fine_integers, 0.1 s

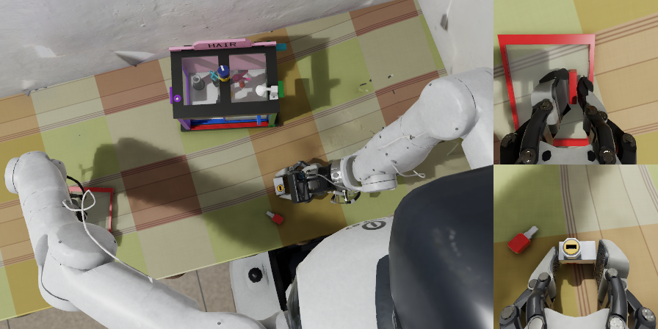R 232 84 23, 7 86 -50, 100 -8 1, 45. L 261 615 19, -46 12 -88, 28 96 -1, 10. Camera 209 171 1185, 8 -1 -100, -25 -97 -1
23237,8399,2322,-16527,-15329,-9638,4531,26129,61549,1930,-3719,-26251,-827,966

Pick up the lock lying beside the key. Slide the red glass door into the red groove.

23098,7849,3359,-16550,-15331,-9610,0,26115,61346,3226,-3721,-26255,-813,0
